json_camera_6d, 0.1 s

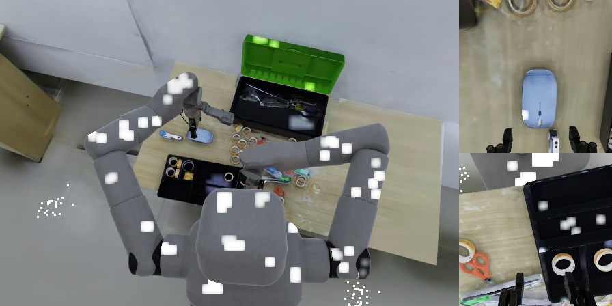R 85 117 1162, 2 34 94, -93 -34 14, 49. L -130 -104 1218, 2 33 94, -20 93 -32, 69. Camera 1211, -2 -33 -94
{"right": {"position": [0.085, 0.117, 1.162], "rotation": [-0.370, 0.877, -0.307, -0.929, -0.342, 0.141], "gripper": 0.049}, "left": {"position": [-0.130, -0.104, 1.218], "rotation": [0.980, 0.183, -0.081, -0.199, 0.926, -0.319], "gripper": 0.069}}

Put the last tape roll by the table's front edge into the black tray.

{"right": {"position": [0.114, 0.130, 1.157], "rotation": [-0.254, 0.911, -0.324, -0.967, -0.235, 0.096], "gripper": 0.050}, "left": {"position": [-0.129, -0.104, 1.219], "rotation": [0.980, 0.182, -0.084, -0.200, 0.926, -0.320], "gripper": 0.070}}
